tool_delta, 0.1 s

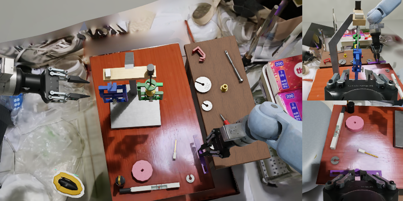R 158 1292 229, -49 86 -13, -25 0 97, 12. L -176 1044 358, 87 50 6, 8 0 -100, 38. Camera 1352, 0 95 30, 100 0 0

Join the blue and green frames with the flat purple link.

R495497493491500516488 L500500500500500500499
